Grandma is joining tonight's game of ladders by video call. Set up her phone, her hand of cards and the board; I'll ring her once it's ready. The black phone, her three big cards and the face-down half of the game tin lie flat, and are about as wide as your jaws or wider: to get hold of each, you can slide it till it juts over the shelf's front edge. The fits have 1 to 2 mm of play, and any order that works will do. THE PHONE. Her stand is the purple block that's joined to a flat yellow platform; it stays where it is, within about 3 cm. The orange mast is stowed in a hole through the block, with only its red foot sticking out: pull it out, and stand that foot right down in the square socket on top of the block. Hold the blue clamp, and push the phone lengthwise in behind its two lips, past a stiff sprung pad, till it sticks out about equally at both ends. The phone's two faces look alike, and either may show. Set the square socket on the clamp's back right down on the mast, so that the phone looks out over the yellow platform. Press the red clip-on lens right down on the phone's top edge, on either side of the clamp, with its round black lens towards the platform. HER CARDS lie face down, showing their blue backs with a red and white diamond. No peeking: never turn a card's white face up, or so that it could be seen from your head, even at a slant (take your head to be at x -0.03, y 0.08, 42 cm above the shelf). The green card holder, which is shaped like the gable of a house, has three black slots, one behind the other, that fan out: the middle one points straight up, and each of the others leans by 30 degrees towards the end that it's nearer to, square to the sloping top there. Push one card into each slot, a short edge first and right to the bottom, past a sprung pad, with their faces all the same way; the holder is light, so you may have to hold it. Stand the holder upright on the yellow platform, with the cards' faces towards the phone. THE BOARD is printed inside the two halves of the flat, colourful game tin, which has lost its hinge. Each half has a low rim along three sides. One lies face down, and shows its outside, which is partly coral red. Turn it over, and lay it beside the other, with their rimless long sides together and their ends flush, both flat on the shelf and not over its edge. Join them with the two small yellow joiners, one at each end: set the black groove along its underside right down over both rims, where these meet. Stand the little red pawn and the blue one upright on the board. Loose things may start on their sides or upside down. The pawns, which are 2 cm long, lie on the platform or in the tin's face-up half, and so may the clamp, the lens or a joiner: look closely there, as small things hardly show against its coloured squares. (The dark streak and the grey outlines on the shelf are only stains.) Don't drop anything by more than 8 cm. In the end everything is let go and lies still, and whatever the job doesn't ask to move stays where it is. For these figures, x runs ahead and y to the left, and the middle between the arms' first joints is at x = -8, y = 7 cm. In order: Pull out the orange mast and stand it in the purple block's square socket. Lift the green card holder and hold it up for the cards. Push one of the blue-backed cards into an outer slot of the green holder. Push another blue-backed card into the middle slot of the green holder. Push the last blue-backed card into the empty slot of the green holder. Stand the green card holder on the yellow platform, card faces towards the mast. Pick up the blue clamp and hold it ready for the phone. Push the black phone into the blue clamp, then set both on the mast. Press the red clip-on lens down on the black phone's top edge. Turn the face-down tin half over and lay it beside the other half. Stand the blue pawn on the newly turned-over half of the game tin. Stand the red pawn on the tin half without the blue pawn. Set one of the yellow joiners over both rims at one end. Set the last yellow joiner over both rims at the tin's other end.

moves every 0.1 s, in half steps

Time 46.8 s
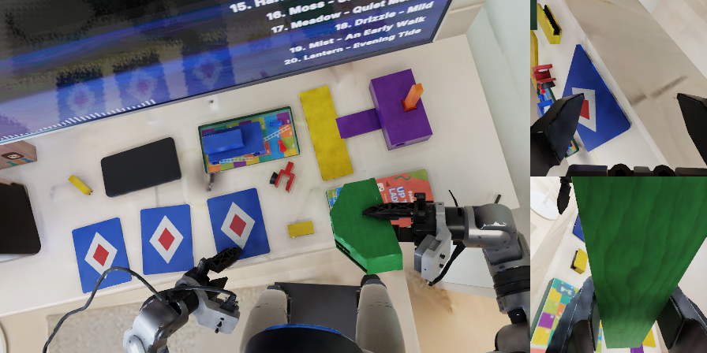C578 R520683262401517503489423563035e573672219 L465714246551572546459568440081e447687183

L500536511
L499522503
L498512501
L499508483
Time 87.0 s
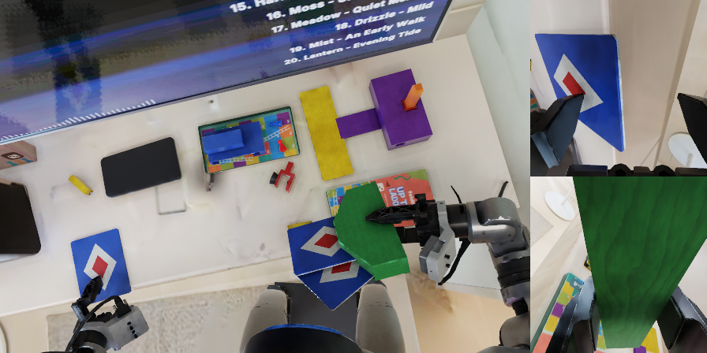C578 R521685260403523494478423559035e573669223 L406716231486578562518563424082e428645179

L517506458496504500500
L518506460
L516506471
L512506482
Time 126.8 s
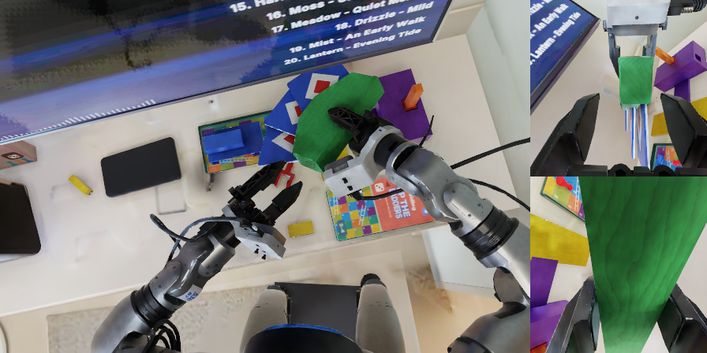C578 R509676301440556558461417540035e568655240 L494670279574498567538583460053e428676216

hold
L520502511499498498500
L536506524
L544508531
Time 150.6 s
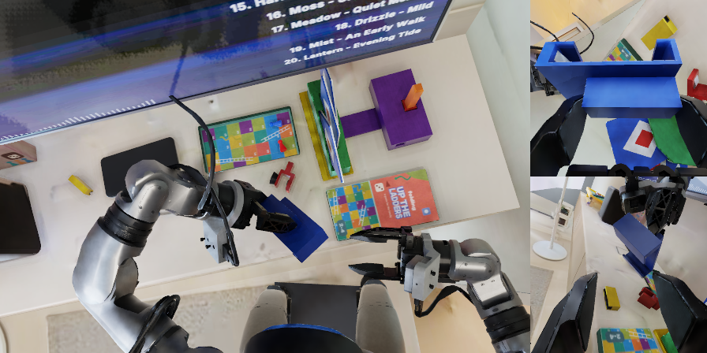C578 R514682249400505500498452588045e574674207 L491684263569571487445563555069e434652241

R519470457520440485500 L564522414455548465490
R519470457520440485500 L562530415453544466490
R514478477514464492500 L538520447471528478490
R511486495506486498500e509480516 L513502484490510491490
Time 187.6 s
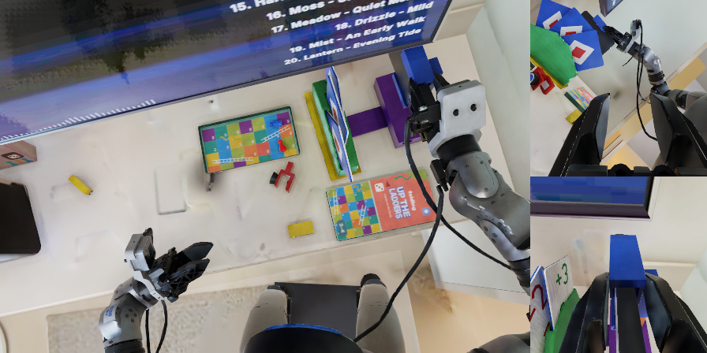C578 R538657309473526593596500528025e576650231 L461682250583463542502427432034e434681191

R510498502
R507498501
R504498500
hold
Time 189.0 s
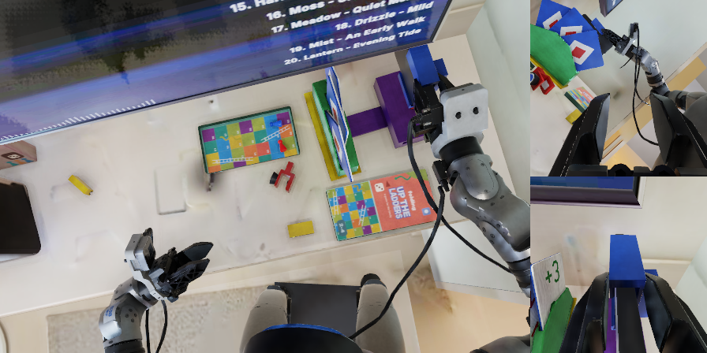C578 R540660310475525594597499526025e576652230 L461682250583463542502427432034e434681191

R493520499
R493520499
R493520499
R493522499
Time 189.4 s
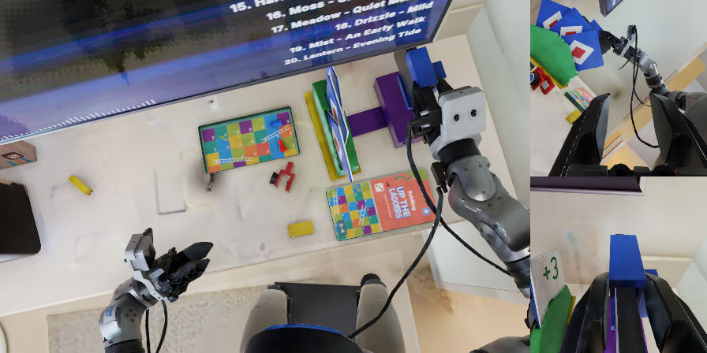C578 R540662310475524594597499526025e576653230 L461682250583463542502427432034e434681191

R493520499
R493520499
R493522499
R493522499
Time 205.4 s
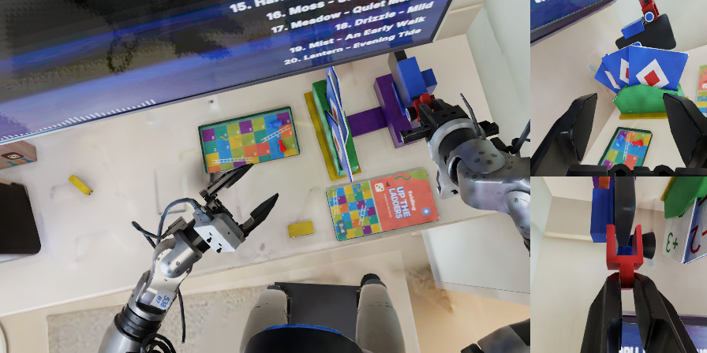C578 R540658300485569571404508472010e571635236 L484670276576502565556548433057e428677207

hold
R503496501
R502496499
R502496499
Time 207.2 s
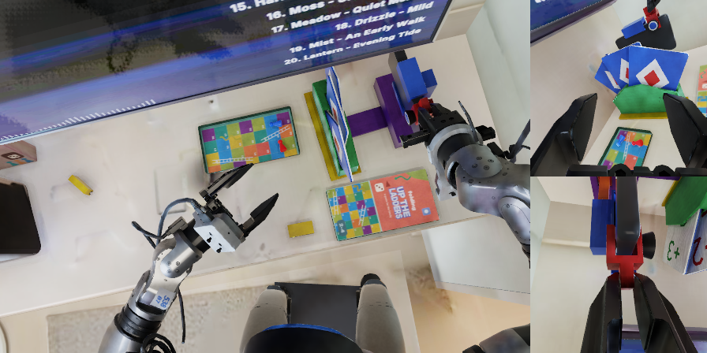C578 R540663300484568571404508472010e573637235 L484670276576502565556548433057e428677207

R502516499
R502514499
R503514501
R503516501
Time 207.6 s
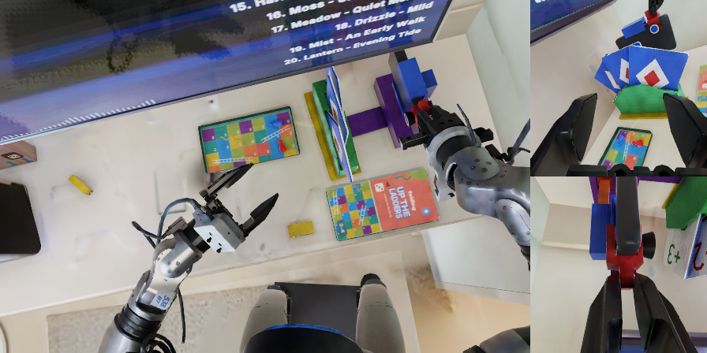C578 R540665300484567572404508472010e573638234 L484670276576502565556548433057e428677207

R503518501
R504518498
R500500500500500500491
hold
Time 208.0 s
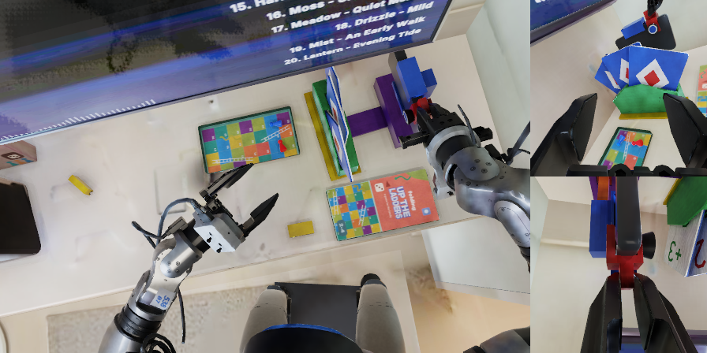C578 R540665301484566573404508472010e573639234 L484670276576502565556548433057e428677207

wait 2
R499506498
R499510498
R500514500
R500518500
R502518499
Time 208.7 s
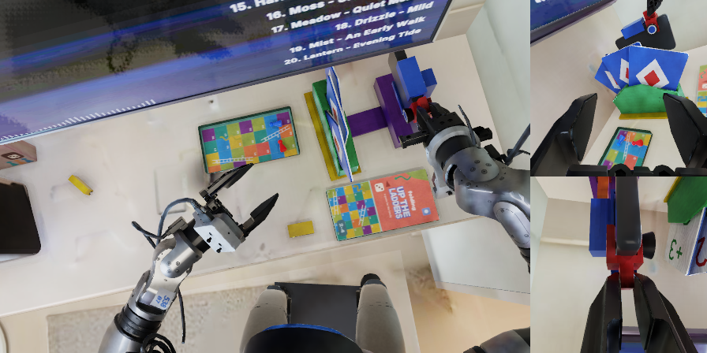C578 R540664301483565574404507473010e574639234 L484670276576502565556548433057e428677207

R501518497
R503518497
R503518497
R503518497
R503518497
R502518495
R502518495
R501510497497500499491
R499500498498500501491
R499500498498500501521
R499502498498500501521
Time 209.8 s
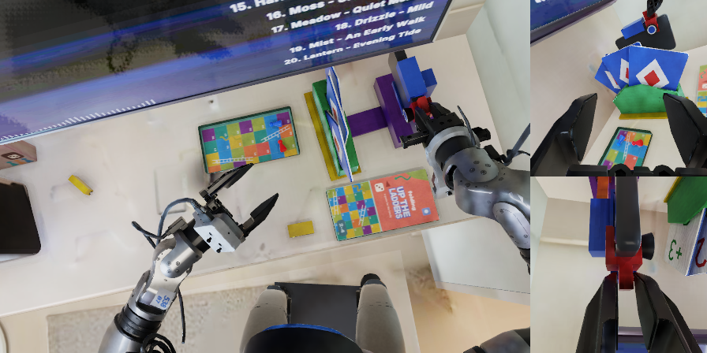C578 R540665301483565574404507472013e574639234 L484670276576502565556548433057e428677207

R497500499498500501516
hold
R501490491
R502482480
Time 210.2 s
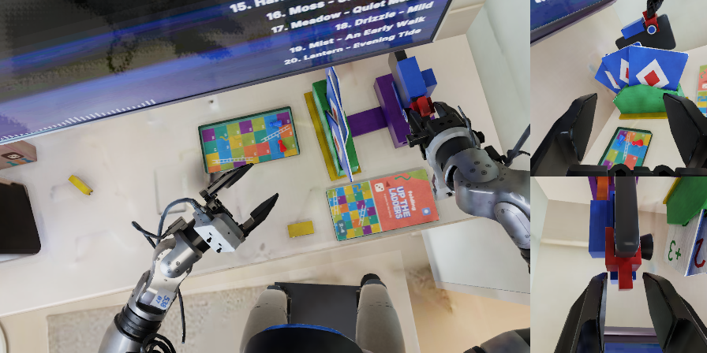C578 R540664300484566574404507473029e574638233 L484670276576502565556548433057e428677207

R506462458
R504450444
R494480440484512513471
R475522441466524527471
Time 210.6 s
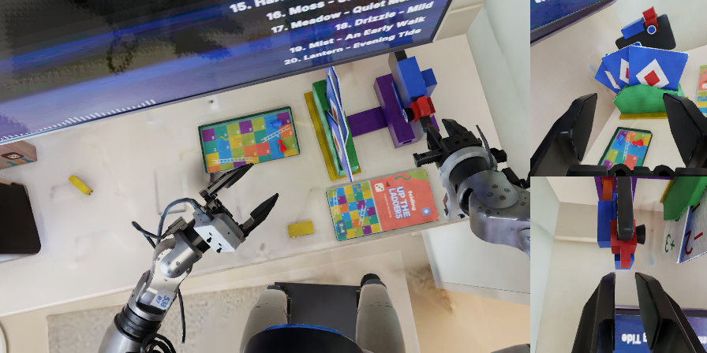C578 R542659292485568572403503477008e576635228 L484670276576502565556548433057e428677207

R468550444453534537484
R471560447448540537500
R473572457448540535500
R471584467448540535500
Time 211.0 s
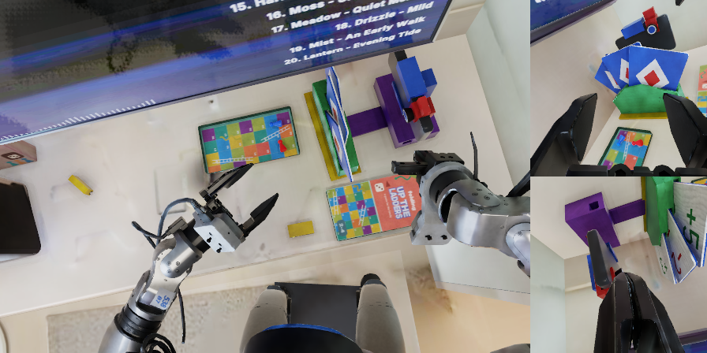C578 R537668284484582555402480502000e576637229 L484670276576502565556548433057e428677207

R468600485451536534500
R467608499455536532500
R469616513458536529500
R472620521460536528500
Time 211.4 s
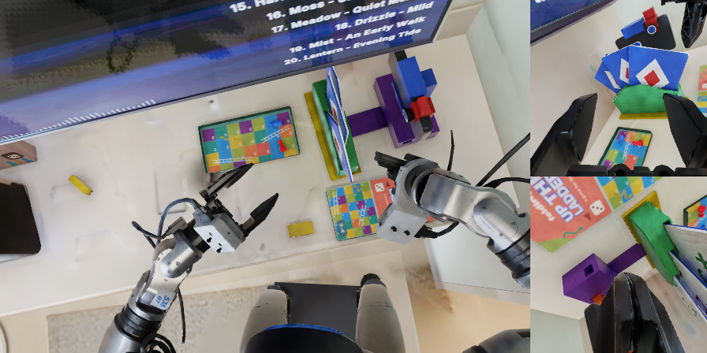C578 R531685283477590537409467525000e574643234 L484670276576502565556548433057e428677207

R472622525461536525500
R476624525461536525500
R488580518476524515500
R501538508488512507500
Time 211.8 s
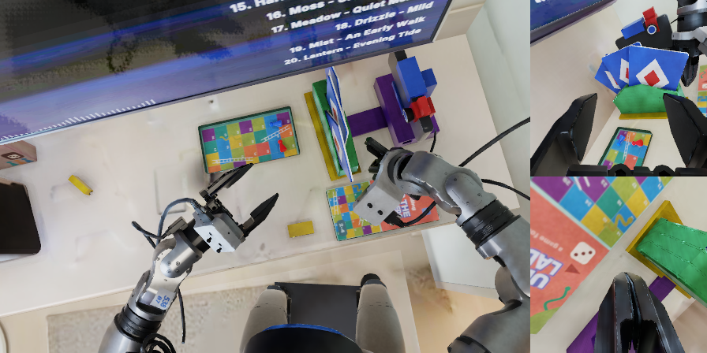C578 R526705287470593522422463550000e567655241 L484670276576502565556548433057e428677207

R503506501
R497502497
R496502495
R494502496
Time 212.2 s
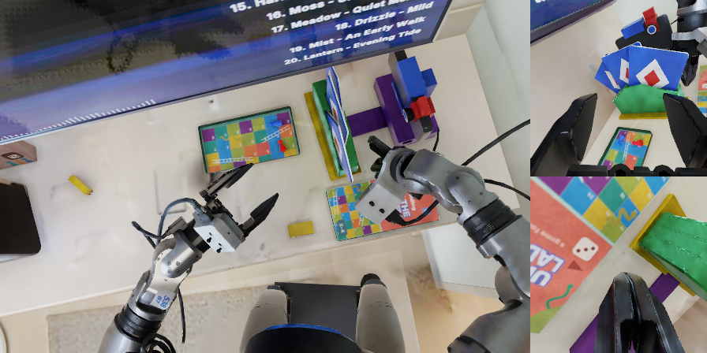C578 R527705287470593522423463551000e567655241 L484670276576502565556548433057e428677207

R497500497
R497500497
hold
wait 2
R496516502
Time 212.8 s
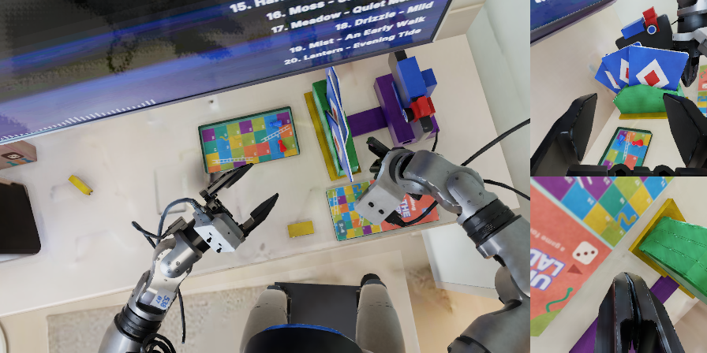C578 R526706287469593521423462551000e567655241 L484670276576502565556548433057e428677207

R494530502499496503500
R497530503
R507520501
R510508487
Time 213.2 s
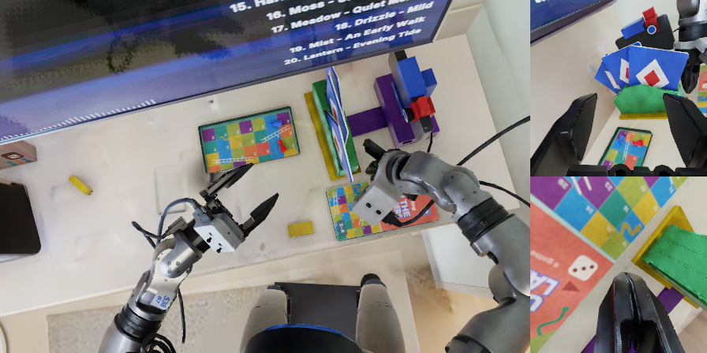C578 R525709287467592520423461550000e566657242 L484670276576502565556548433057e428677207

R511504474
R512500467
R510498472
R508498477
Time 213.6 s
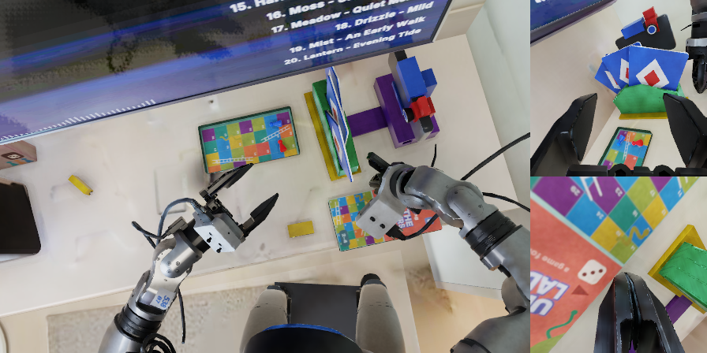C578 R526710281467593519422462550000e569656238 L484670276576502565556548433057e428677207

R503498488
R505498491
R507498491
R510498487
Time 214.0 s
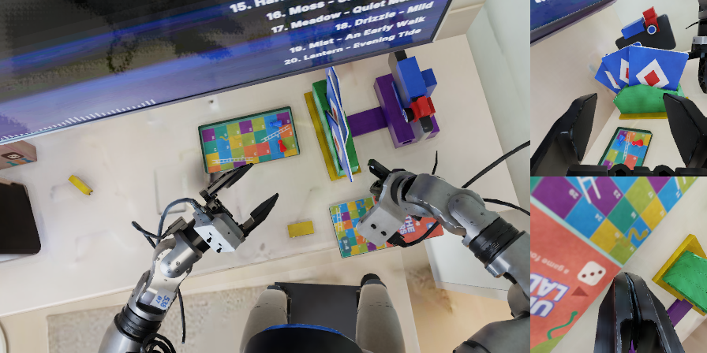C578 R526710278467592519422462550000e571656236 L484670276576502565556548433057e428677207

R508498488
R506498489
R507500495
R506500500
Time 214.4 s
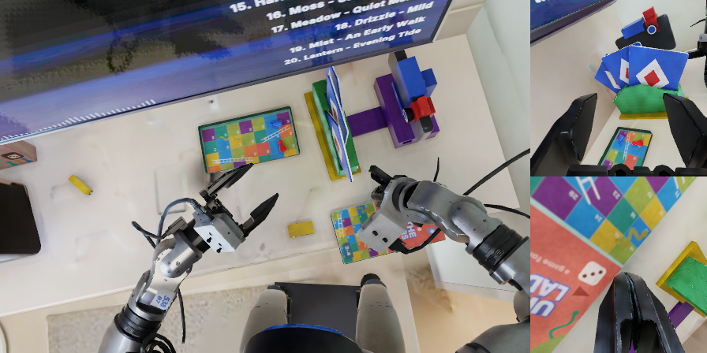C578 R527710276467592519422462550000e572656235 L484670276576502565556548433057e428677207

R506500504
R506500504
R506500504
R506500504
R505500502
R505500502
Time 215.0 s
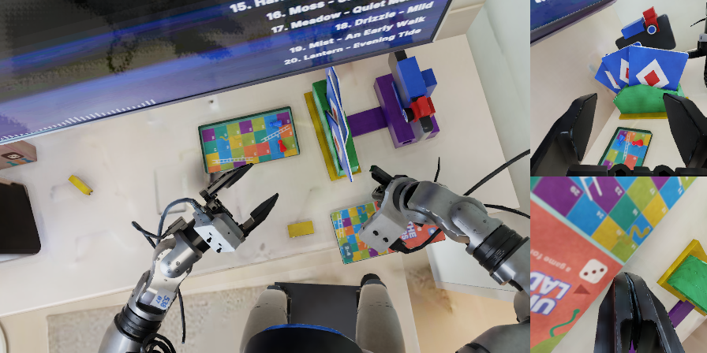C578 R527710276467592520422462550000e572656235 L484670276576502565556548433057e428677207

hold
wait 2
R499478507
R497454512
R495444509
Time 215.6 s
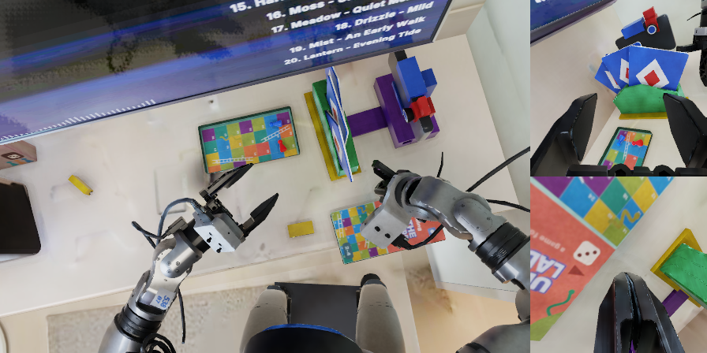C578 R528707278469593521422462550000e572654235 L484670276576502565556548433057e428677207

R493448499
R486456487499480522500
R476456480502462540500
R470456476504448555500
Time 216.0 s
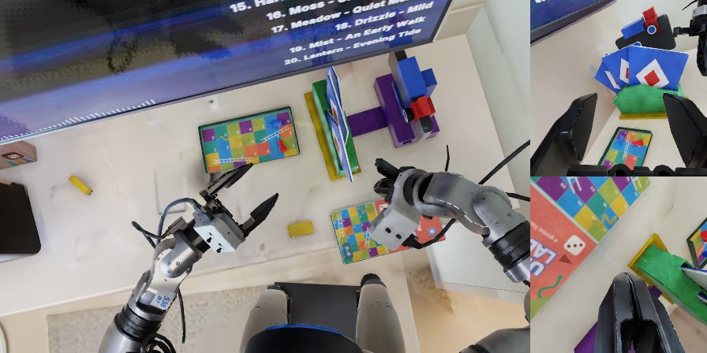C578 R526698277454587517422451539000e574651234 L484670276576502565556548433057e428677207

R469456474504444557500
R476458464506452556537
R485464454507458553537
R503474431511478545527
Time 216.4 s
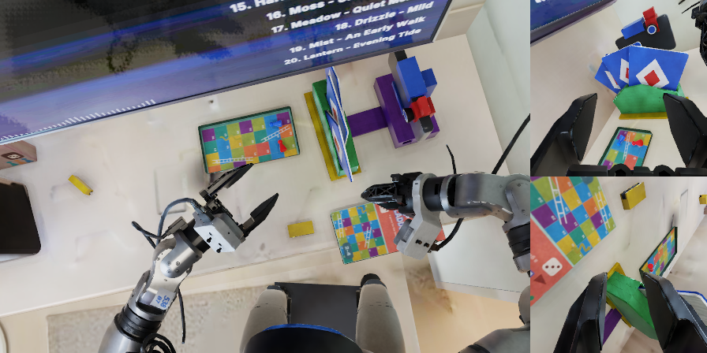C578 R523692271426567504435427518032e574654231 L484670276576502565556548433057e428677207

R515478418513494542507
R520482405517514536500
R516478409522526536500
R508478431519540535500
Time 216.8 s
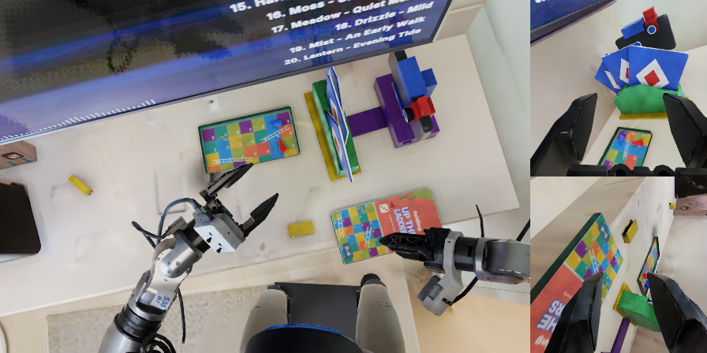C578 R529694252415550516454415524036e581653211 L484670276576502565556548433057e428677207

R497474456518546538500
R490478481510552539500
R488484492504558540500
R491496495502560536500e473540410
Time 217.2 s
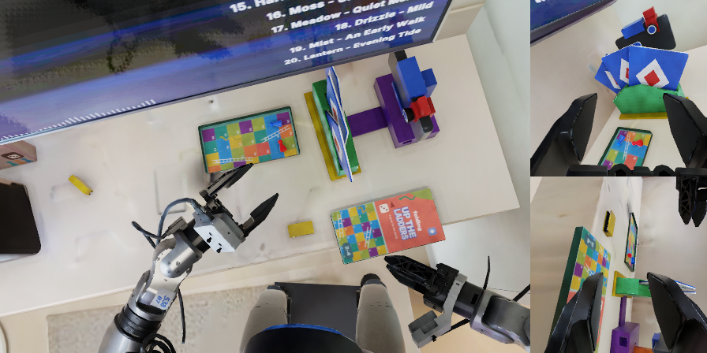C578 R528692247417530546484406531036e580653193 L484670276576502565556548433057e428677207

R498510490498560531500e463542407
R519534490504556509500
R534554488507550491500
R553578486512546467500
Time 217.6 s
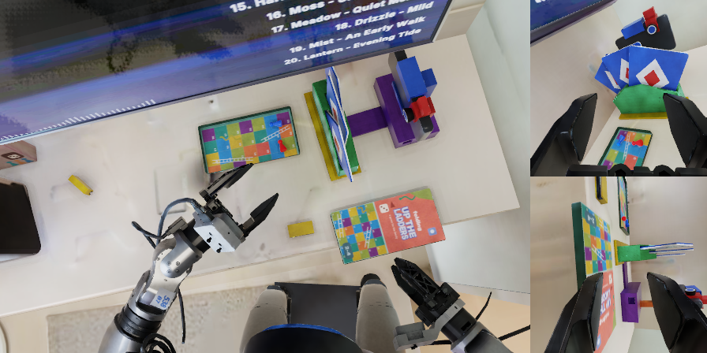C578 R533698247437524574497404529036e573660180 L484670276576502565556548433057e428677207

R564592488515544454500
R545570488508530466500
R515538485500512485500
R495512487
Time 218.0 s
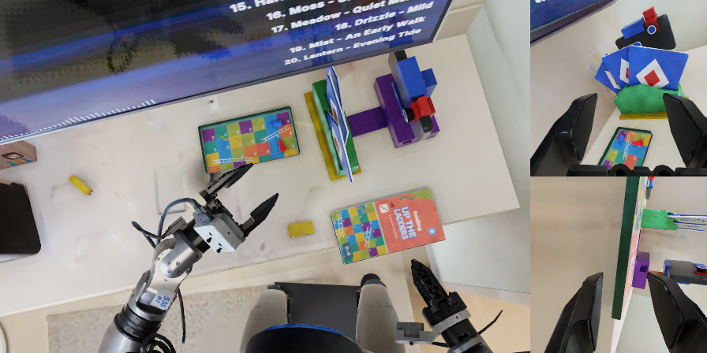C578 R541707247454528584484404523036e568664175 L484670276576502565556548433057e428677207

R490506487495500504500
R490506487495500504500
R490506487495500504500
R492504491
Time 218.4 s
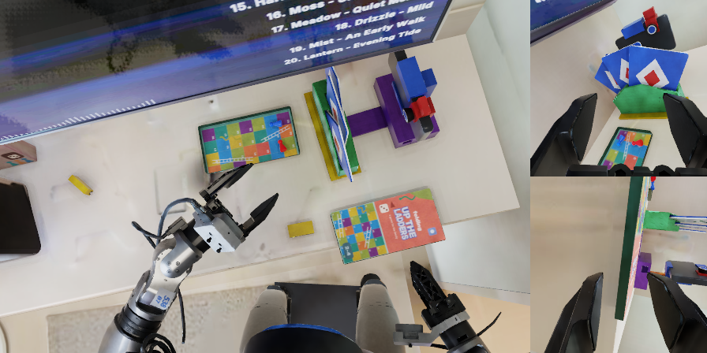C578 R541708246454529584484404524036e568664174 L484670276576502565556548433057e428677207

R493502494
R494500496
hold
hold
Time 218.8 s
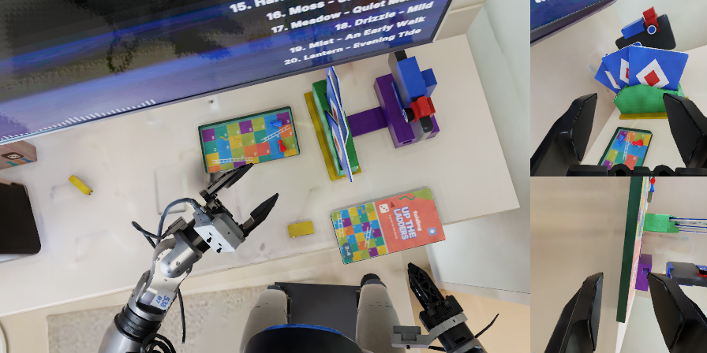C578 R540708245454529584485404525036e567664174 L484670276576502565556548433057e428677207

hold
hold
R495504509513500510500
R488506518527498517500
R486512523535498522500
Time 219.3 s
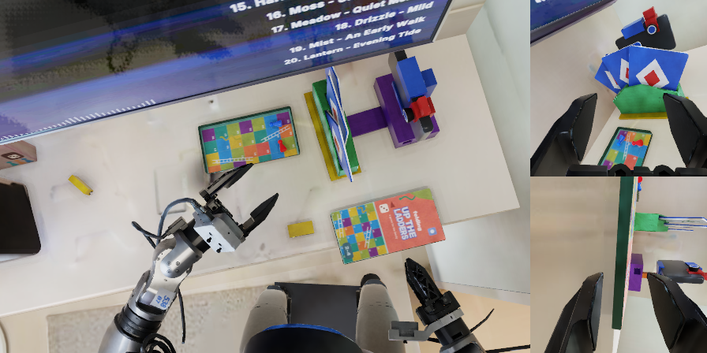C578 R539707248452516586492401514036e566669176 L484670276576502565556548433057e428677207

R484514518535498522500
R485514515523498514500
R486512513510498509500
R487506516
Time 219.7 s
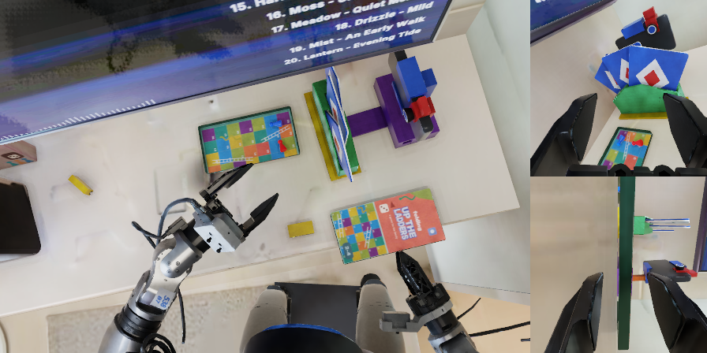C578 R536709252451500587500400500036e563676181 L484670276576502565556548433057e428677207

R486502519
R488502518
R490502517
R490500517
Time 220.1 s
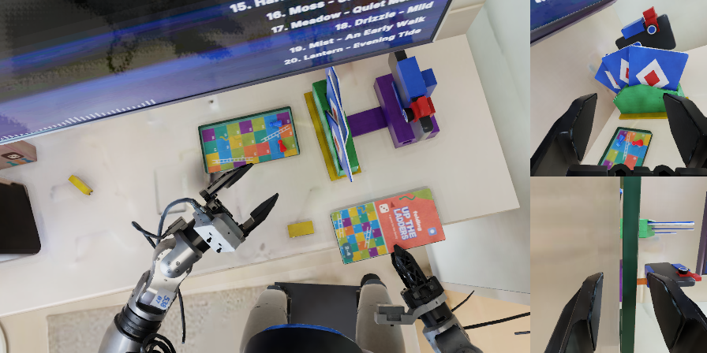C578 R534709254451500587500400500036e563678182 L484670276576502565556548433057e428677207

R493498514
R492498512
R491498515
R494496511503500501464
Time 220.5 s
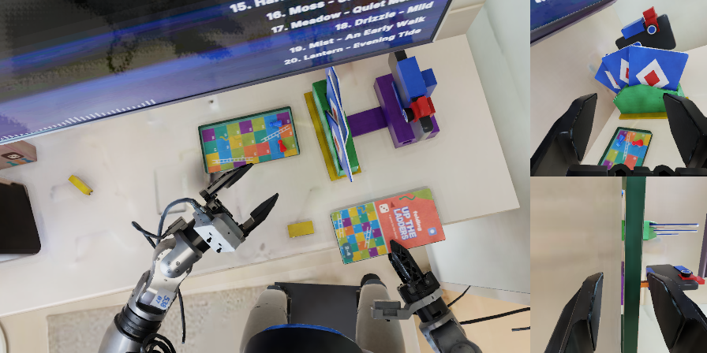C578 R533709256451500587500400500029e562679183 L484670276576502565556548433057e428677207

R497498508502500499464
R500498504500500500478
R499502503499500498490
R499502503497500499490
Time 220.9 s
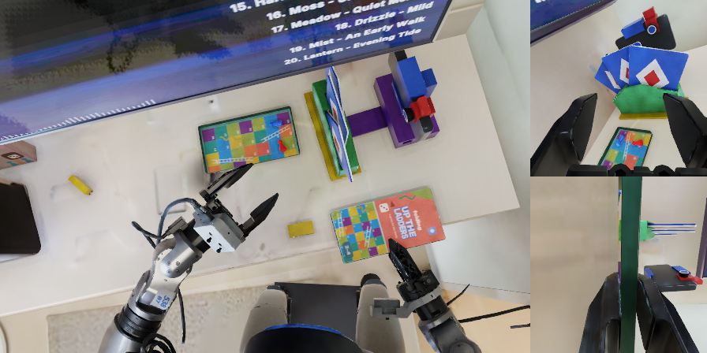C578 R532709257451499587500400499011e562680183 L484670276576502565556548433057e428677207

R501502502500500500490
hold
hold
hold
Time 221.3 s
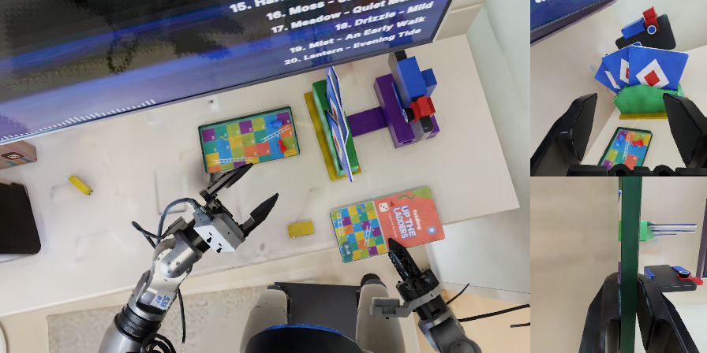C578 R532709257451499587500400499011e562679183 L484670276576502565556548433057e429678206

hold
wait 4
R500474496 L509508466506498474465
R500448494 L519516431513496449465
R485430500491492519490 L529518403521496432478
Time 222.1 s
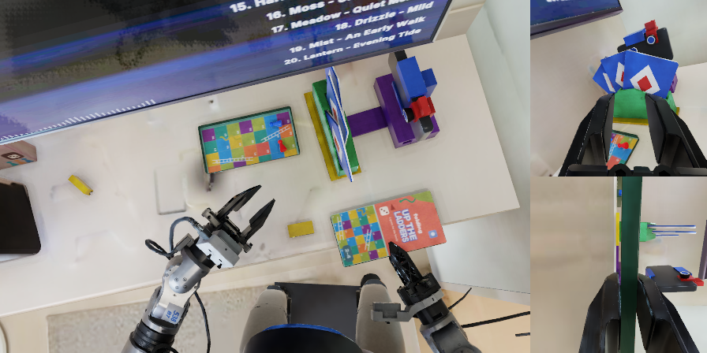C578 R532706255450503587500400504011e563677181 L485673270572485568568537436025e435683197

R470422511487488540490 L533514397526498433500
R455428512476482556490 L535516394526500433500
R448430511472480562490 L538518390525502431500
R446432510471478564490 L532510421516506456500
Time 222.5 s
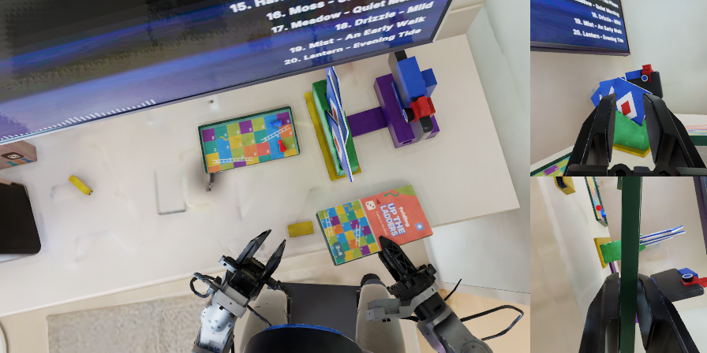C578 R526697257442502582527406521011e566675183 L488676254555450566581515444023e450690185

R443432509469478565490 L522504454509506479500
R444434506467478566490 L516498480503508497500
R446434506467478566490 L512500488501506497500
R446436506467478566490 L511500491
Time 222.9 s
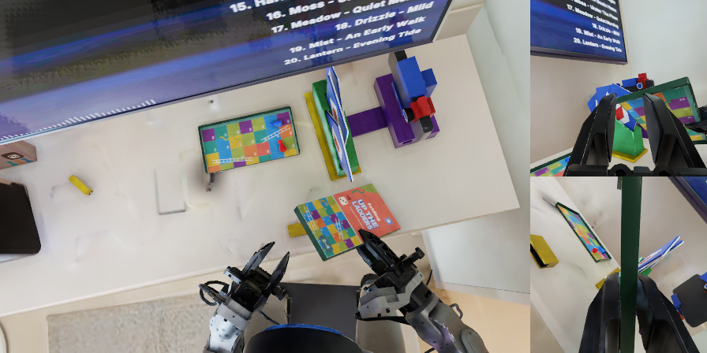C578 R516688258433495574554428544011e567677187 L489676251554445564581513443023e453690184

R447436507466478564490 L511500491
R447438507464480565490 L508500494
R447436507464480565490 L505500496
R448436505464480565490
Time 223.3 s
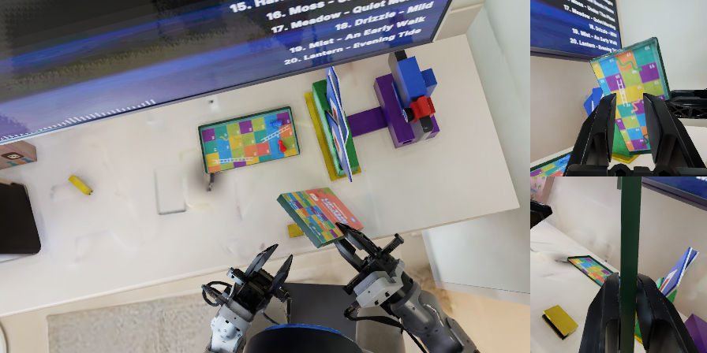C578 R507679260428485568568462563011e565681192 L490676250554445563580513442023e453690184

R448436505466478564490
R448438505466478564490
R448438505466478564490
R448438505466478562490
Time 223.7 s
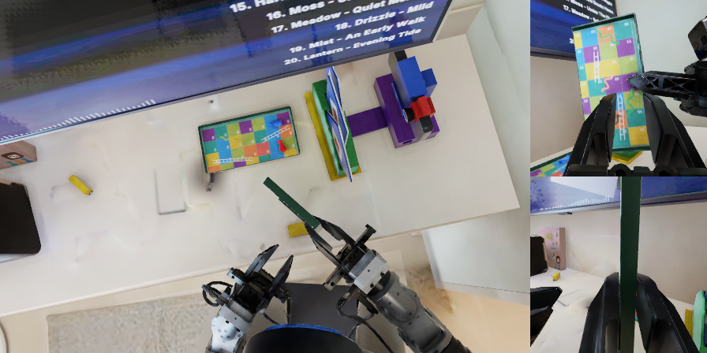C578 R499671262428474564567497574011e561686197 L490676250555445563580513442023e453690184

R450438504466476562490
R468456502479484542490
R486476497489492520490
R497486497498498505490
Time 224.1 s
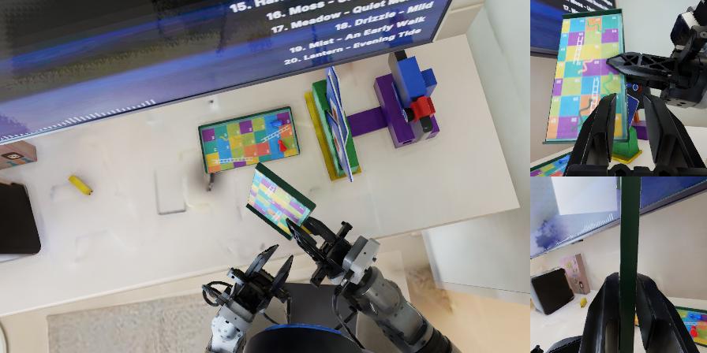C578 R492666263430467563557526578011e555689201 L490676250555445563580513442023e453690184

R499484498
R501482497504500505490
R501482497506500504490
R501486497504500505490
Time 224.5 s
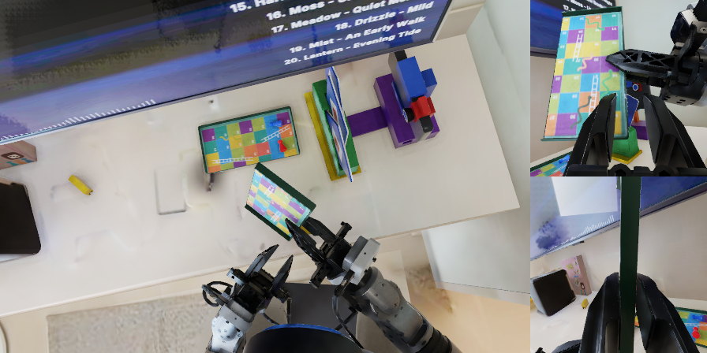C578 R492665262430466563557527578011e555689201 L490676250555445563580513442023e453690184

R502490499
R500496500
hold
hold
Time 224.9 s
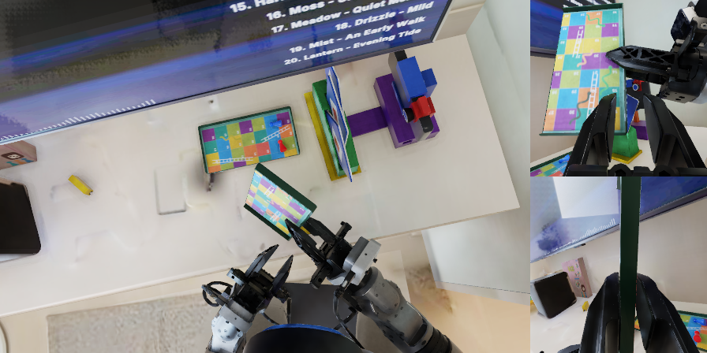C578 R492664262430465562556526578011e555689201 L490676250555445563580513442023e453690184

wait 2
L507494512497502497500
L512488523494502496500
L512488523494502496500
L514482527
